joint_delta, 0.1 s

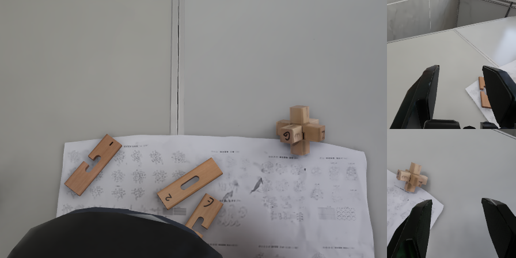R joints -27 -44 -26 -21 -11 63 80, 308 -254 177, 67 38 -64, 55 -83 9, 46. L joints -7 21 64 -36 -5 54 -84, 222 272 177, 88 -41 -24, -40 -91 8, 43. Camera 72 -23 737, 34 5 -94, 16 -99 0

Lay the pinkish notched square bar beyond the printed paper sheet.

R540474578506530309448499 L530471446520432410518498
